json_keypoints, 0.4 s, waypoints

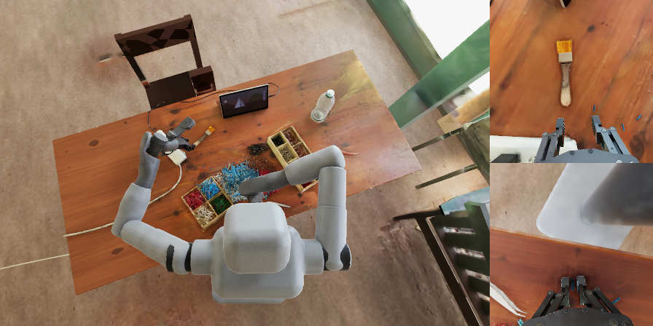R 170 -44 12, -26 -17 -95, -54 84 0, 11. L 502 285 112, 39 -33 -86, -65 -76 0, 37. Camera 17 36 1271, 31 -1 -95, -1 -100 0
{"right": {"points": [200.9, -23.5, 125.8, 177.9, -56.7, 11.7, 161.1, -30.7, 11.7]}, "left": {"points": [455.7, 324.4, 214.9, 484.0, 263.5, 111.5, 520.6, 306.8, 111.5]}}

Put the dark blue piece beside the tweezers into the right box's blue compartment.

{"right": {"points": [201.1, -24.9, 123.4, 175.1, -53.8, 9.3, 163.7, -35.8, 9.4]}, "left": {"points": [455.8, 324.4, 214.7, 483.9, 263.3, 111.4, 520.6, 306.7, 111.3]}}
